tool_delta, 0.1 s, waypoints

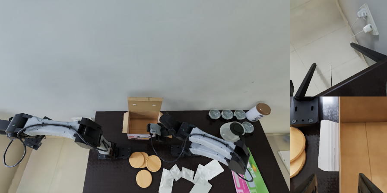R 41 882 242, -72 69 -1, 0 1 100, 44. L -503 747 212, -21 96 20, 43 -10 90, 98. Camera 1001, 1 86 50, 100 -1 0

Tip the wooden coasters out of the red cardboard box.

R527498487502506496501 L499500500500500500501
